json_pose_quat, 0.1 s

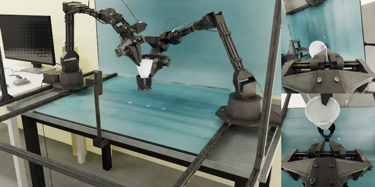R 38 -10 139, -71 -3 -71, -2 100 -2, 17. L -60 -14 219, 16 -42 -89, -96 15 -24, 2. Camera -1149 -686 511, 81 49 -32, 52 -86 -2
{"right": {"position": [0.038, -0.010, 0.139], "rotation": [0.384, 0.003, -0.923, 0.014], "gripper": 0.017}, "left": {"position": [-0.060, -0.014, 0.219], "rotation": [0.073, 0.614, -0.754, 0.221], "gripper": 0.002}}

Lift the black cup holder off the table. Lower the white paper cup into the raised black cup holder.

{"right": {"rotation": [0.383, 0.003, -0.923, 0.013], "gripper": 0.000}, "left": {"position": [-0.055, -0.012, 0.203], "rotation": [0.068, 0.620, -0.751, 0.218], "gripper": 0.001}}
